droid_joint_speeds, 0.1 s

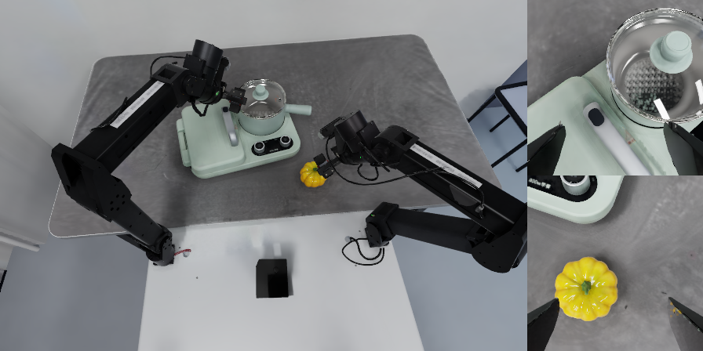R joints 36 51 45 -52 4 4, 201 -187 135, 45 21 -87, 50 -87 5, 80. L joints -33 90 85 -46 -4 -3, 367 95 220, 56 -26 -79, -44 -90 -2, 75. Camera -195 21 816, 46 -2 -89, -8 -100 -2

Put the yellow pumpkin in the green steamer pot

[0.07, 0.31, 0.20, -0.21, -0.10, -0.01, 0.15, -0.07, 0.66, 0.91, -0.57, 0.11, 0.06, 0.18]
